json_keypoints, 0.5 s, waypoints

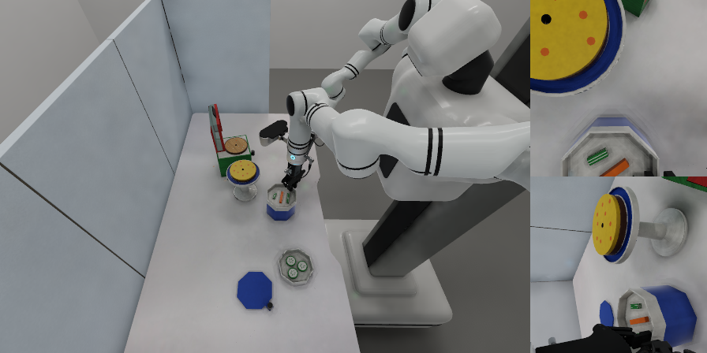R 274 -107 115, 44 76 -47, -23 -41 -88, 0. L 286 -54 88, -1 0 -100, -72 -69 0, 14. Camera 375 431 730, 0 -64 -77, -100 -1 0
{"right": {"points": [221.2, -199.0, 172.0, 276.4, -103.2, 124.3, 271.8, -111.4, 106.7]}, "left": {"points": [287.1, -54.5, 207.6, 274.0, -65.8, 87.6, 298.4, -42.3, 87.5]}}

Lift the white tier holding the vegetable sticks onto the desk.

{"right": {"points": [221.2, -199.1, 171.9, 276.3, -103.2, 124.3, 271.7, -111.5, 106.6]}, "left": {"points": [288.9, -55.2, 201.7, 276.1, -67.2, 81.8, 300.4, -43.7, 81.6]}}
